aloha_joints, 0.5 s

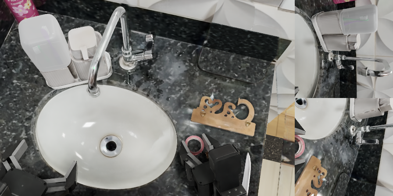R joints 10 -39 31 -141 -40 47 -24, 346 -46 52, 71 47 -53, 55 -83 0, 41. L joints 70 9 6 -148 8 3 -2, 256 231 100, 95 -13 -28, -13 -99 2, 107. Camera 164 13 750, 35 9 -93, 26 -97 0
[1.216, 0.163, 0.101, -2.581, 0.146, 0.046, -0.037, 1.00, 0.173, -0.674, 0.535, -2.469, -0.691, 0.816, -0.422, 0.39]

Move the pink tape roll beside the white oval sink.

[1.216, 0.163, 0.101, -2.581, 0.146, 0.046, -0.037, 1.00, 0.349, -0.780, 0.566, -2.529, -0.583, 0.674, -0.404, 0.26]
